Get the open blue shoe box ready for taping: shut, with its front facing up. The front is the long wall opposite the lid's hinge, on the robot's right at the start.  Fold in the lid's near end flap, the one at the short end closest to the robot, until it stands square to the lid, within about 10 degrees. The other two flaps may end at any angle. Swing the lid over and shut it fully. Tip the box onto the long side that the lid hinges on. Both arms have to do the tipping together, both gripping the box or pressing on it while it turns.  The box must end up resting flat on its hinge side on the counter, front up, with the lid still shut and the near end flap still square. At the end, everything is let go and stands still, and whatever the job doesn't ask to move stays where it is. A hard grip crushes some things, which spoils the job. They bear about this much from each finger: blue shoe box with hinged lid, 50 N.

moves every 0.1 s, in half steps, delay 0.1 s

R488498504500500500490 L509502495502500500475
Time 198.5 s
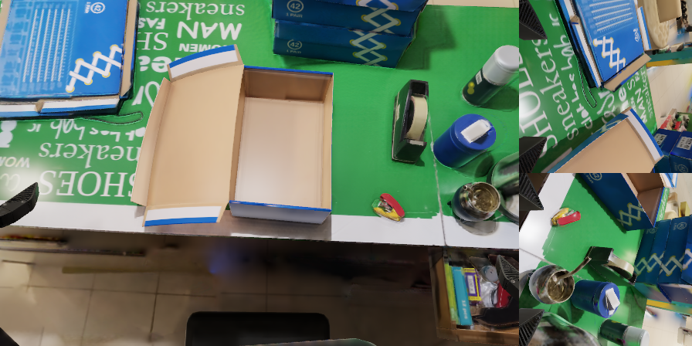C570 R608658280470558576592498538103e575638167 L390660309531559575592502460103e426654207

R478496505502500502490 L521506489502500500475
R473496506502500502491 L526510484502500498480e504496457
R473498506502500502500e503480477 L526510484502500498492e497494450
R471498508e510474472 L523514477
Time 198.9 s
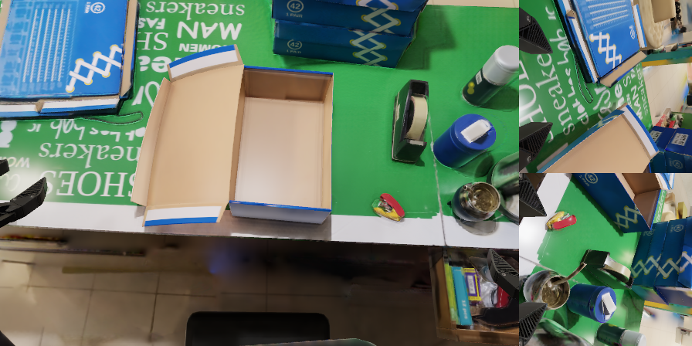C570 R604657281470556577593498538093e573638166 L394660308532556576592502461079e428654203

R472502502500498500500 L526510480500502500500
R470498504 L526510484e507492459
R471498506502498502500e504484481 L526510484502500498500e500488452
R482498504e515476478 L514510484
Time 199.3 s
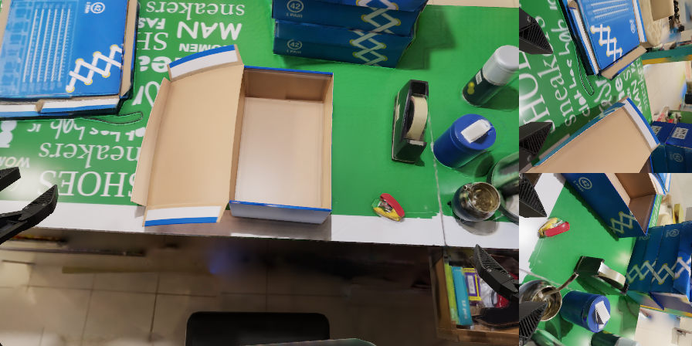C570 R598656283469555578592498538093e573636163 L399662305532555577592502460078e430653196

R484502500500498500490 L514510486500502498475
R476498503502500502490 L520508487502502498475e501488462
R471496506502500502492e506482483 L524510483502500498481e500484452
R473498508e515474480 L525514478500502500493
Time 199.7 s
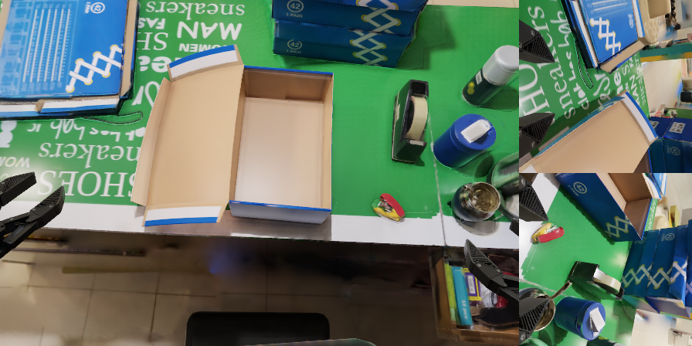C570 R594656284468553579592499538085e574633160 L403663303534553578591501460057e431651189

R472500504500498500500 L526512480
R468498504 L526510482e504484457
R471498506503498504500e510480485 L526508484502500498500e498478452
R471498506e518474481 L525512478
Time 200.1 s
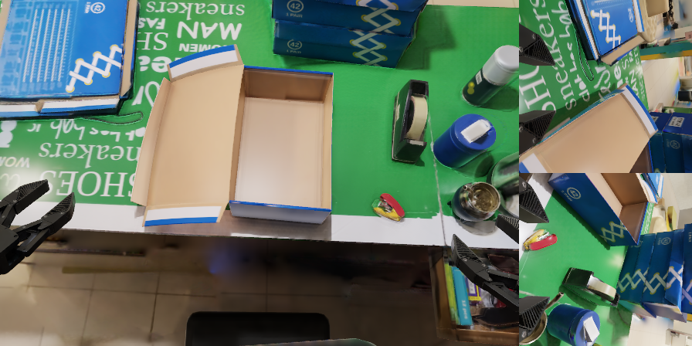C570 R588655285467552579592499539083e575630158 L408664300534552578591501459053e432649182

R484504500 L516510486
R480500503500500500490 L517508490502500500477e493480467
R479498507502502500490e515480490 L520508487502500500477e490474457
R473498510502500502493e523474489 L525516478498502500483
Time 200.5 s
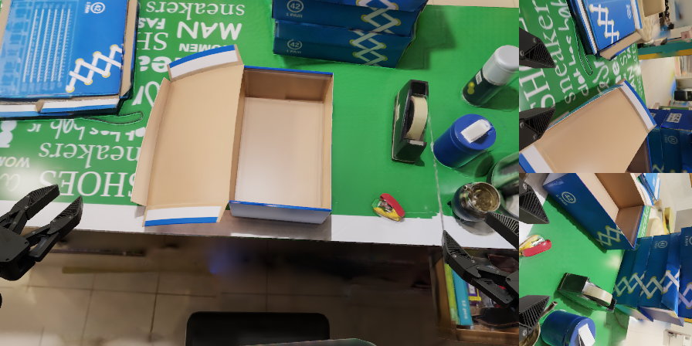C570 R585655287468551580592499538079e577627156 L412665298534550579591501459042e433646175

R471502506 L526510482500502498494
R471500508 L526510482502502498500e499474462
R471498510502500502500 L526508484e490468457
R471498512e520482495 L527516478498502500500
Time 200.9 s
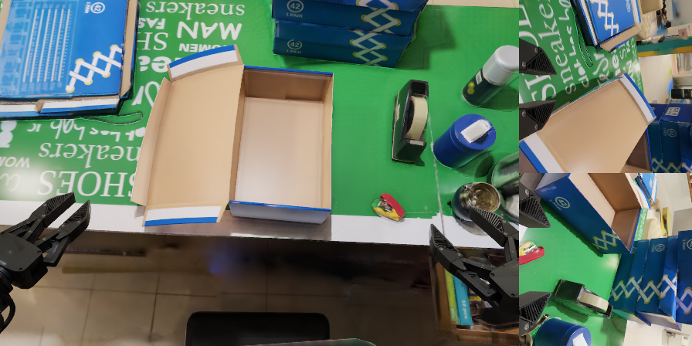C570 R579655288467550580592499538074e580624154 L417666295535549580591501459031e433642169

R471498510e527476494 L528510482502502498500
R480502501 L516508488e484472470
R480500505500500502491 L515510490500500498482e471468468
R477500511502502502491 L522516483498502500482
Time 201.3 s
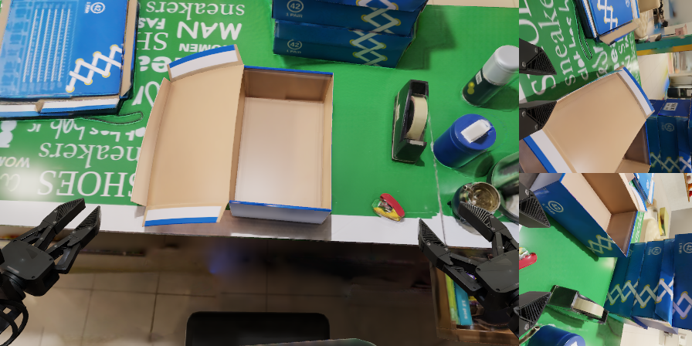C570 R575654290467549581593500538073e583622154 L422667293536547581591501458028e433637163

R474498514502502502493e525488505 L528514482500502498487
R474498514e531486506 L526512484502500498495e486468472
R471502510 L524510485e476462469
R471500512500500500500 L529518478
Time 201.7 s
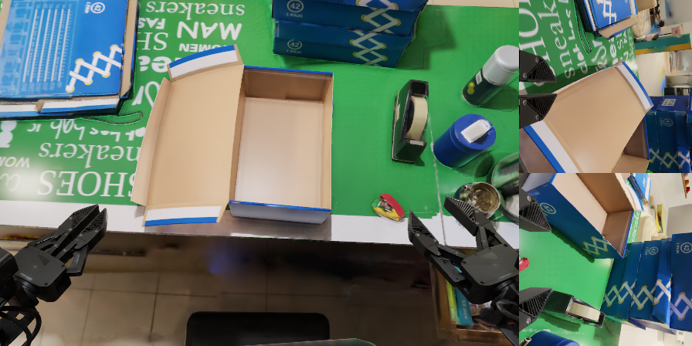C570 R570654293469548582593500536065e586621155 L426669291536545581591501459013e431632158

R472498514 L530514482500502498500
R472498514502502502500e515502510 L528510486e479470481
R481496509e517494506 L515510490e461468483
R479500507500500500492 L518514485500504500493
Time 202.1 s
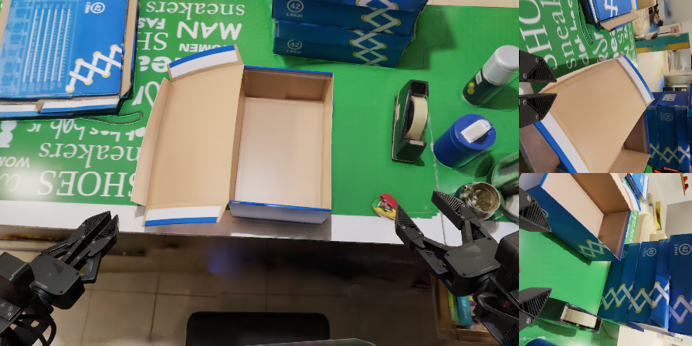C570 R566654295470548583594500534065e588623157 L431670289537544582591501459013e429627154

R480502513500502500492 L522512487502504500493
R472498516502500500494 L526516486e474474489
R474498518502502500500 L527512488500500498500e462468489
R472498518 L530516484500504498500
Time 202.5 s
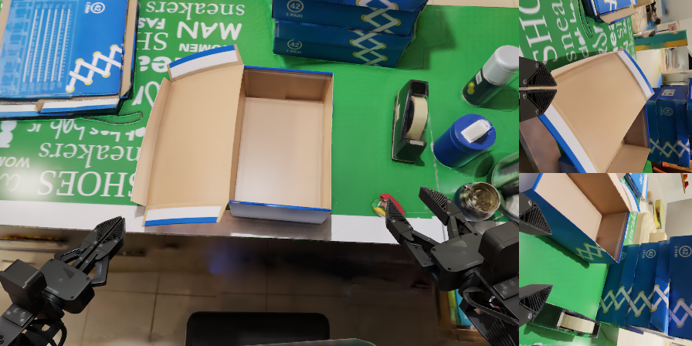C570 R562655298471548583594500533058e589625160 L436672287538543582591501458003e425623152

R472498518502502500500e515514524 L528516484
R474496518e515512524 L526514486502500498500e471478496
R472498514500500502500 L527512488e461474497
R481496511 L520516485
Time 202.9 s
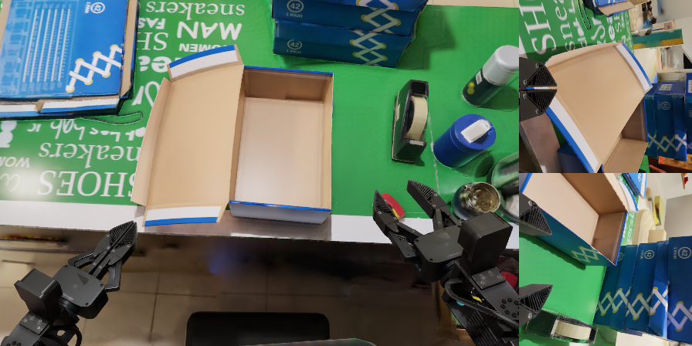C570 R557655301473547584595500531058e591628165 L441673285538540583591501458002e421619151

R481498511500502500493 L519512489500502500496
R480500515500504500493 L523512493e480490503
R472496518502502502494e510516529 L527514490500500498500e475490505
R474498520e512516531 L531514488502504498500
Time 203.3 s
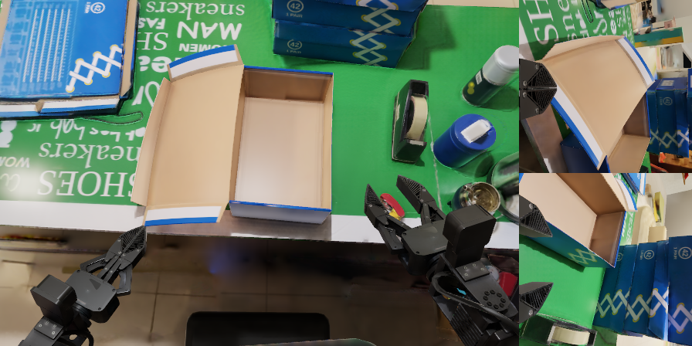C570 R554655303475548584596500529053e590631168 L444675284538540583591501458000e418617151

R474502518500502500500 L529514490
R474500518 L527514490
R472496518502502502500 L527510494502500498500e489500506
R476498519502504500500 L525512495e485502508
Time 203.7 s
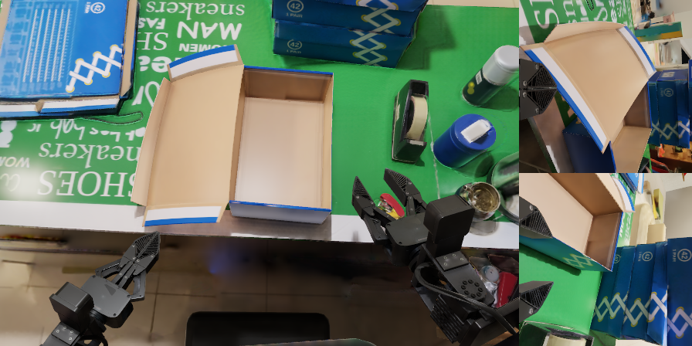C570 R548655307477547585596500527051e591636175 L451678282540539583590501456000e416616151

R483500510e505510524 L519510493502502498500
R485498512500500502493e509508523 L516506496
R485500512500502500493 L518510496
R484500512500502500495 L520508497502502498500
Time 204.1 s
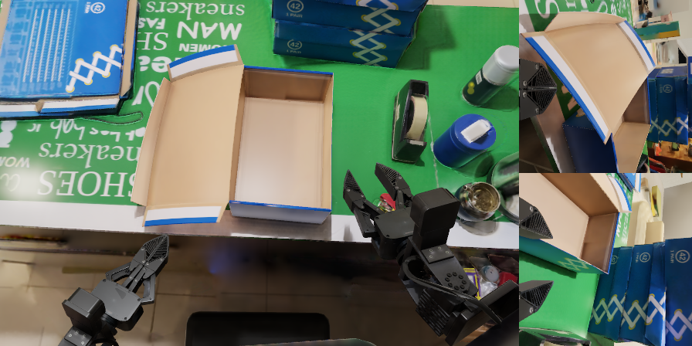C570 R545656309478547585597500525048e591639179 L455680281541537583590500456000e415617152

R482498513 L518506498e489504508
R487500512500502500500 L514506498e487502508
R487500510 L516506496
R487500510e504504518 L514506498
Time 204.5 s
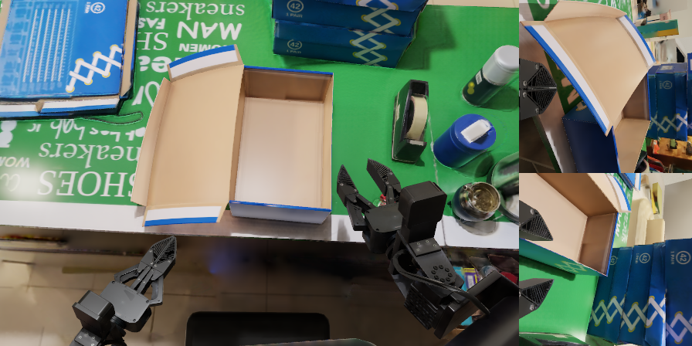C570 R543656311479547586597500524045e589641183 L458681280542536583589500455000e414617152

R491500509502502500500e508502515 L512506498502500500500
R493500507 L510504499
R491500505 L508506499
R493500507500502500500 L508502499
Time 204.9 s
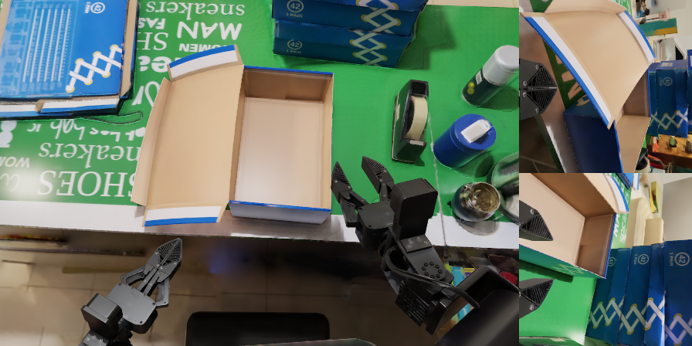C570 R540656313480547586597500523045e589642186 L461682280542536583589500455000e415618152

R493500507 L508502499e491502505
R493500507 L508504499502500498500e489502508
R495500507e506502515 L510504499
R493500507e508502515 L508506499
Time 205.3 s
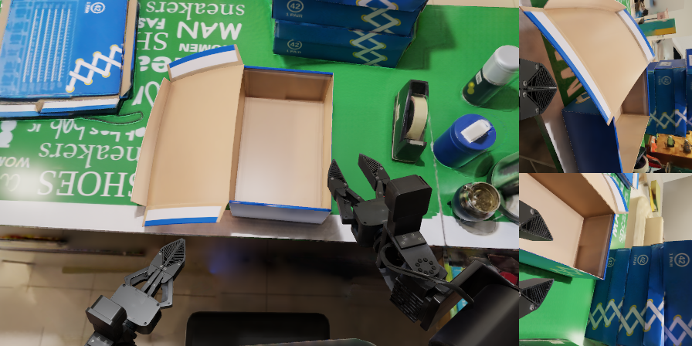C570 R539656314481547586598500522045e588644188 L462682279542535584589500455000e414619153

R493500507500502500500 L508504499
R493500505 L508504499
R491500505 L508502499
R493502505 L506504499
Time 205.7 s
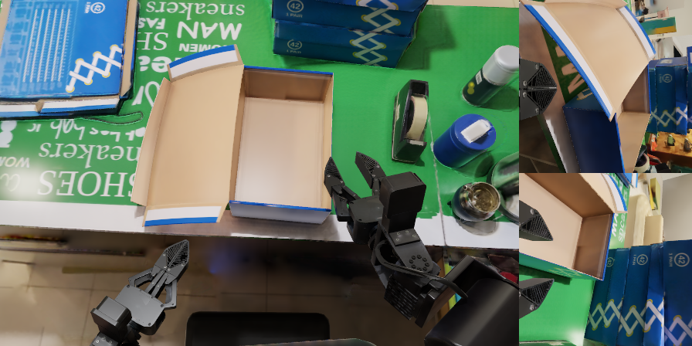C570 R538656315482547586598500521045e588644190 L464683279543535584589500455000e414619153

R495500505 L506504499
Re507498509
Re509498507
hold
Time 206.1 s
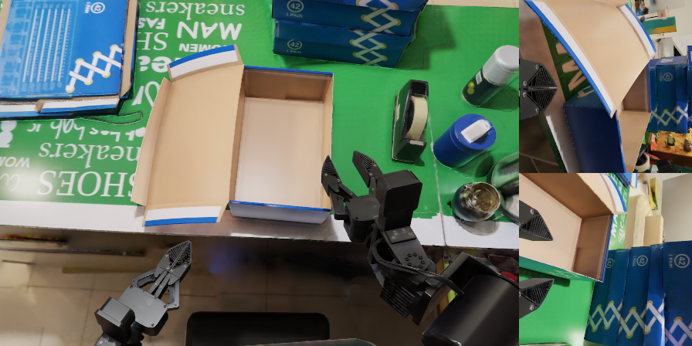C570 R537656315482547586598500521045e588645191 L465683279543535584589500455000e415620153

hold
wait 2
R499508510500506500500 L505502509502500500504
R501514520500510500500 L511504519
R495516523500508500500 L513504522502502500500
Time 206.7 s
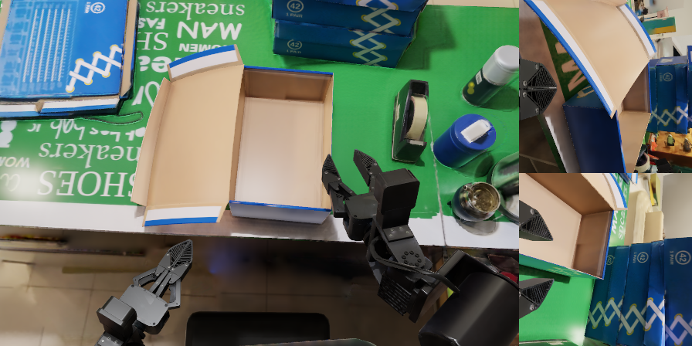C570 R537657317484547587598500518045e587645192 L466684280542534584589500455000e415621154

R495516523500508500500 L515504524
R495516523500510502500 L515504524500504500500
R495516523500510502500 L515502524
R495518523500508500500 L515502524
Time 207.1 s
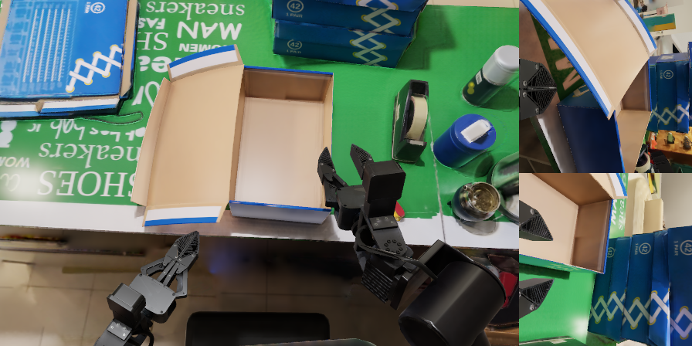C570 R537661322490547588599500511045e583648195 L468685284544534583589500454000e416625157

R495518523500508500500 L515504522
R497518521500512502500 L502492516e488508514
R496520519500514502500 L491478509e480494505
R494524517500514500500e480508517 L488472504
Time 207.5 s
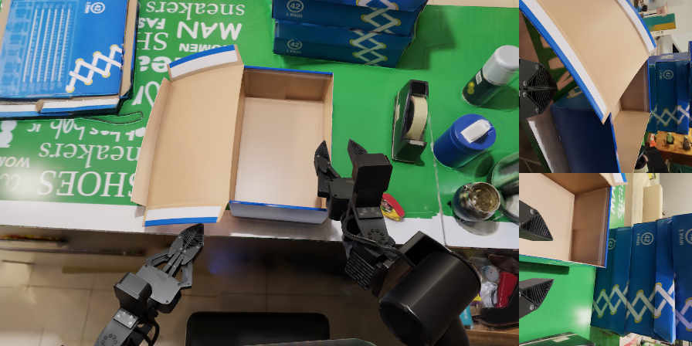C570 R537664326497547588600500504045e578650198 L470685288544534583589500454000e416628160

R494524517500514500500e485508520 L488474502
R492520513498512502500 L490480501
R493518511498506502494 L492484503
R497518510500500500494e514498512 L493486505
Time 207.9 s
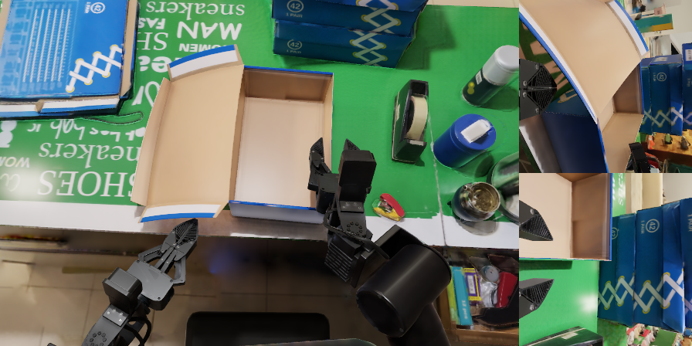C570 R536669329506547588600500494044e574652201 L468680289544534583589500453000e414627159

R501520508500500500491e522496511 L493486507
R503518508500500498493 L495486509
R499516506 L495488507
R501512506 L497488506
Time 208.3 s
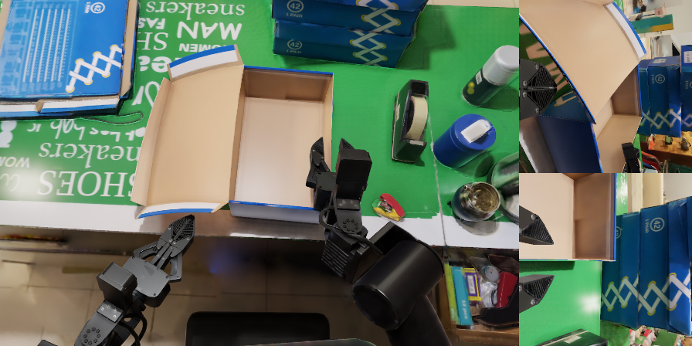C570 R536673331506547588600500493035e576652203 L466677291544534583589500453000e413626160

R500506502500500500488 L497492508
R500500502500500500494e515496508 L497492510
R500500500500500500488e519496509 L497490510
R502500502502500500488 L499490510
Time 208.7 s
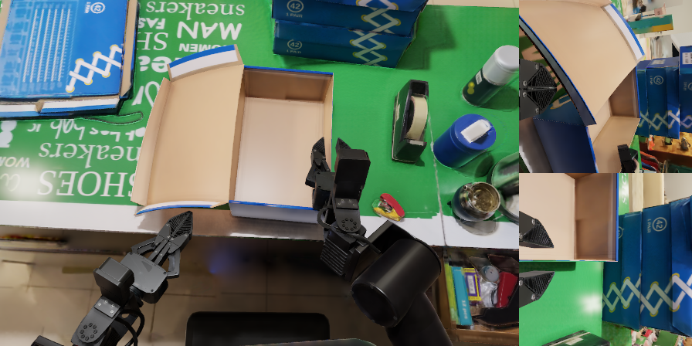C570 R536674331506547588600500493027e577651203 L466676292544534583589500453000e412627160

R500500500500500500488 L499492510
R500502498500500500489 L499494510
R500498500500500500493 L499494508
R500500500500500500492 L499494508
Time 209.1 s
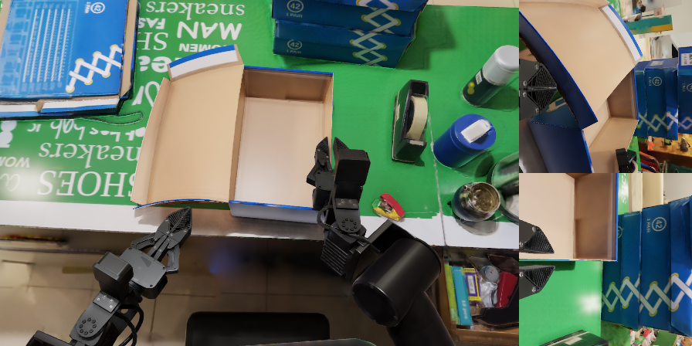C570 R536674331506547588600500493013e578651204 L465675294544534583589500453000e412628162

R500498502500500500493 L499494508
R500500500500500500495e513496506 L501496510
Re513496506 L501496510
L501496510
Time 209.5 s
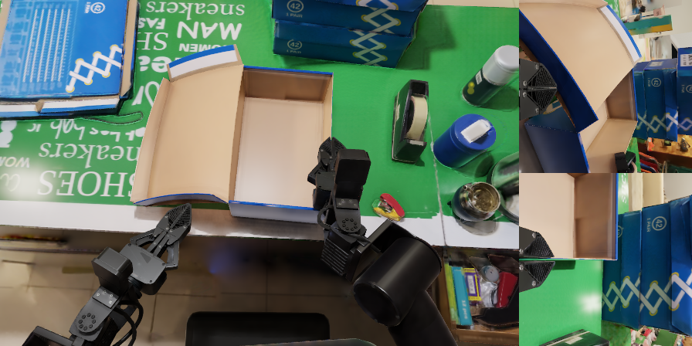C570 R536674331506547588600500493003e579651204 L465675296544534583589500453000e412629163

L501498510
L501496510
L501496506
R496502499500500500504 L501496504
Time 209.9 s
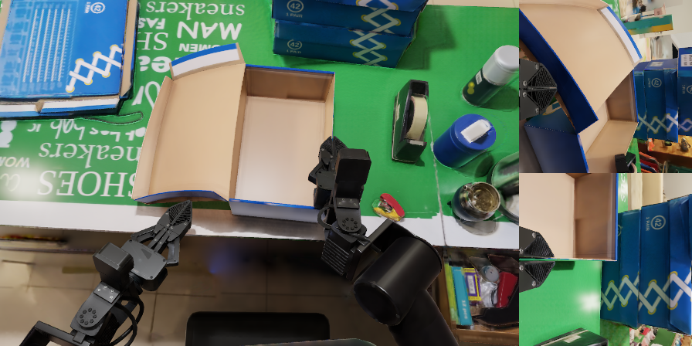C570 R537674332507547588600500493003e580651205 L465675297544534583588500453000e412630164

R496502499 L500496502
L500496502
L500496502
L500496502
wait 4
R500500500500498500490 L503508496504500497490
L507518489508500497500
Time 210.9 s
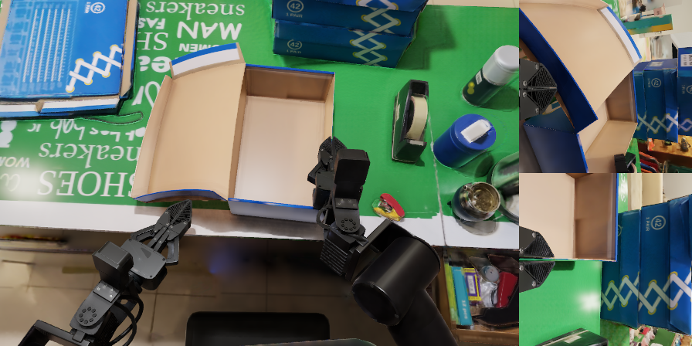C570 R537674332507547588600499492003e580651205 L465675297544534583588500453000e412630164

L506528483505498495500
L505534479503496496500
L505538479504496497500
L504534483
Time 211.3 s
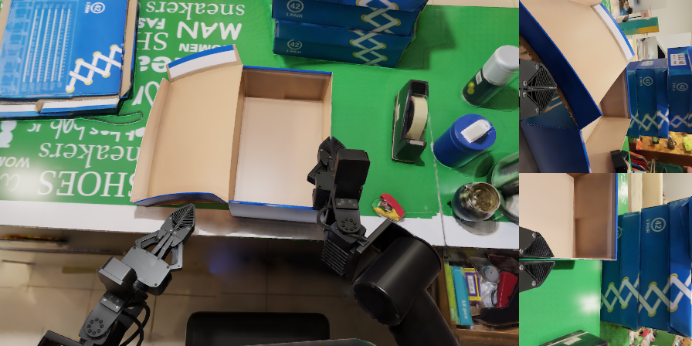C570 R536674331506547588600500494003e580651205 L467677295544526586589501454000e414631163

R506500501 L503532494500498498500
R506500501 L504530503
R506498501 L507538505502498498500
R504498501 L507534505
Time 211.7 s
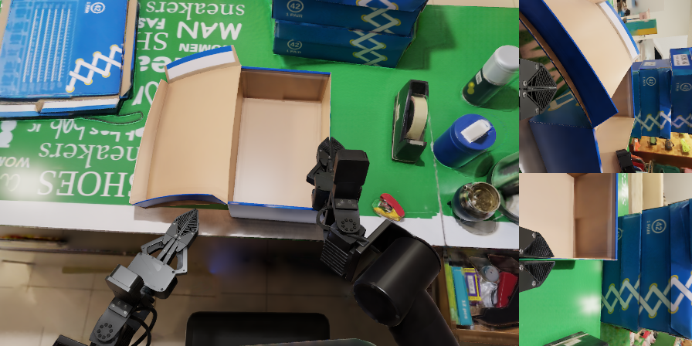C570 R536674331505547588600500494003e580651205 L468683295544524587589501455000e417633164

R504500501 L507538505502498498500
R504500501 L507532507e501518522
L507532505502498498500e495516521
L506518511
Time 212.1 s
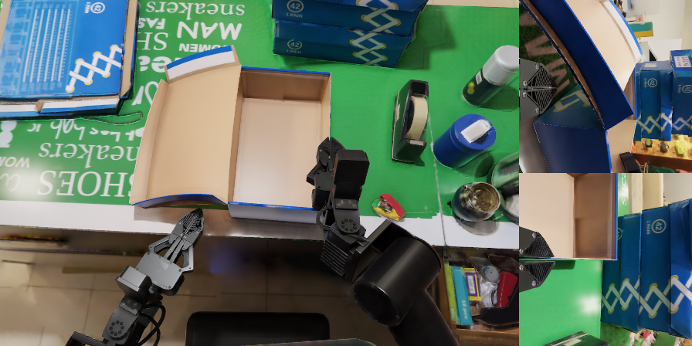C570 R536674331505547588600500494003e580651205 L469688297543520588590500456000e419637168

L505516520
L504506528
L506508527
Re509498507 L505506525
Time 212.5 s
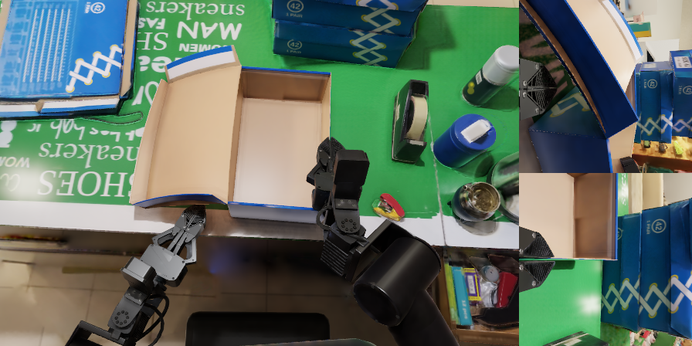C570 R536674331505547588600500494003e580651205 L470689301543520588590500456000e418640172

Re509498507 L505508525e493512523
L505506525e491512525
L505508522
L494498513498502500500
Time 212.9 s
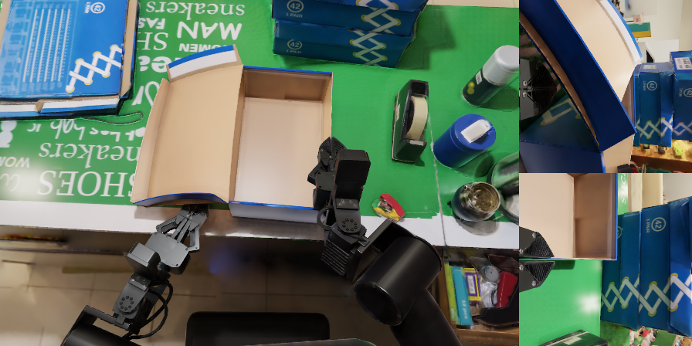C570 R536674331506547588600500493003e581650205 L471689307543520588590500456000e418642176

L484488504
L478482501500504500500
L477486497
L475488497498504500500
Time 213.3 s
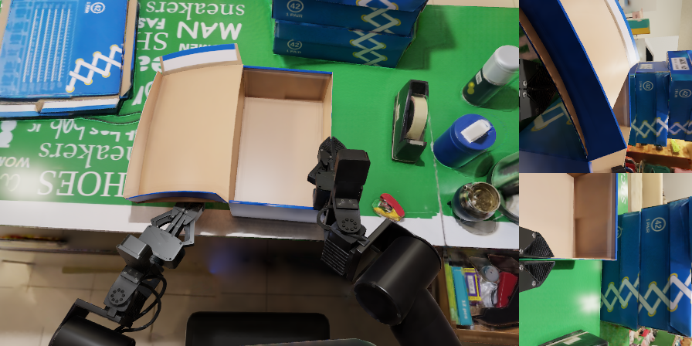C570 R536674332506547588600500493003e581650205 L468686309545519587589499454000e415642177

L479486497
L476488499498504502500
L481490496
L486486498498504500500
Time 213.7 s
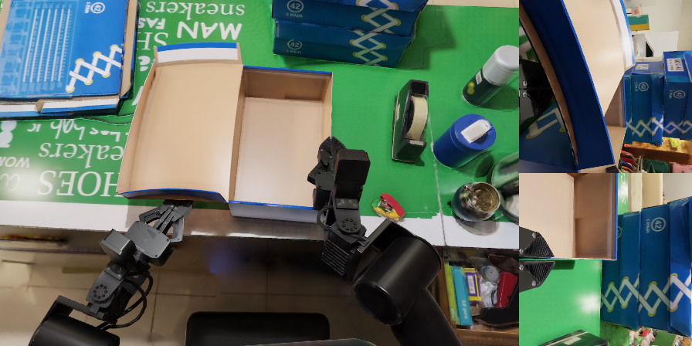C570 R536674332506547588600500493003e581650205 L464682309548519586587499451000e411640177

L491482495
L490478497498504498500
L492480497
L490480497498502498500
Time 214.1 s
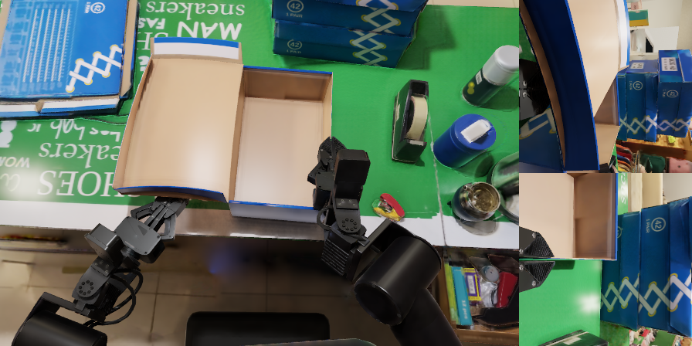C570 R536674332506547588600500493003e581650205 L463676310551519584586497449000e407638177

L491478495498504498500
L490480497498504498500
L490480497e495494495
L496480497498502498500
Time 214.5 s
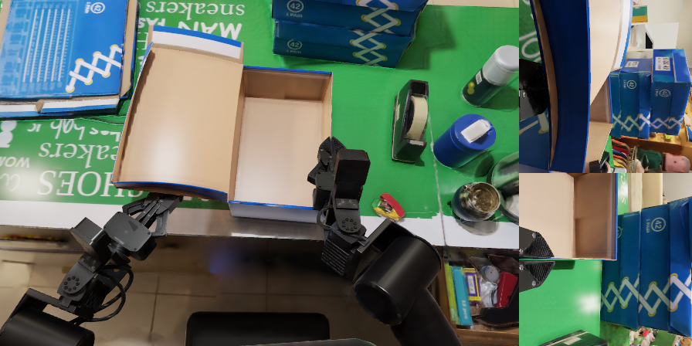C570 R536674332506547588600500493003e581650205 L461672310553518583585495447000e405636177

L502478498497504496500
L506478497497504496500
L504478497497504496500
L505476495
